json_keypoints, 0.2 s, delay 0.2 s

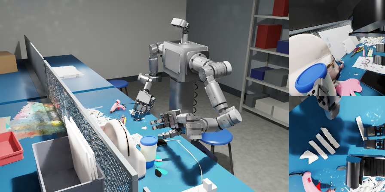R 278 -94 33, 6 -22 -97, -88 -47 5, 74, tips -60 -52 145, -82 -138 145, -57 -156 143, -5 -90 65. L 374 426 168, 94 2 -34, 2 -100 1, 129, tips -62 47 147, -95 192 126, -73 218 119, -11 105 32. Camera 904 1675 855, -32 -88 -34, -94 34 0
{"right": {"points": [270.8, -67.5, 150.0, 319.2, -71.8, 30.6, 236.3, -115.8, 35.6], "thumb": [-59.6, -51.7, 145.2], "index": [-81.6, -137.6, 145.1], "middle": [-56.9, -155.6, 142.6], "ring": [-5.3, -90.3, 65.3]}, "left": {"points": [261.2, 423.2, 208.8, 375.5, 351.1, 167.9, 372.2, 500.0, 167.2], "thumb": [-61.7, 47.0, 146.6], "index": [-94.8, 191.9, 126.2], "middle": [-73.5, 218.5, 119.2], "ring": [-11.1, 104.8, 32.4]}}

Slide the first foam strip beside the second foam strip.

{"right": {"points": [265.7, -87.1, 148.7, 313.8, -92.5, 29.1, 230.3, -136.8, 35.0], "thumb": [-59.0, -52.1, 144.9], "index": [-81.3, -137.2, 145.0], "middle": [-56.8, -155.4, 142.6], "ring": [-5.4, -90.1, 64.7]}, "left": {"points": [261.2, 423.2, 208.9, 375.4, 351.0, 167.8, 372.2, 500.0, 167.2], "middle": [-73.5, 218.5, 119.1]}}
